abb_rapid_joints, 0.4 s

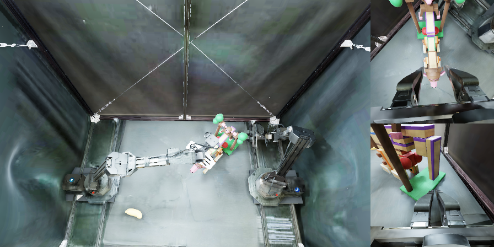R joints -106 23 47 78 76 -159, 293 -338 48, 14 94 -30, 99 -15 -1, 3. L joints 5 32 -42 20 77 -42, 115 -102 226, 36 -35 -87, -70 -72 0, 50. Camera -223 8 1241, 45 -1 -89, 1 -100 2
T_ROB_R: MoveAbsJ [-106.4,23.4,46.9,77.6,76.0,-159.2], vmax, fine, tool0;
T_ROB_R: g_MoveTo 2.8;
T_ROB_L: MoveAbsJ [5.0,32.0,-42.1,19.8,77.5,-42.3], vmax, fine, tool0;
T_ROB_L: g_MoveTo 50.3;

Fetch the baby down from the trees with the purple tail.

T_ROB_R: MoveAbsJ [-102.5,24.5,46.8,81.6,74.1,-159.7], vmax, fine, tool0;
T_ROB_R: g_MoveTo 2.7;
T_ROB_L: g_MoveTo 51.3;
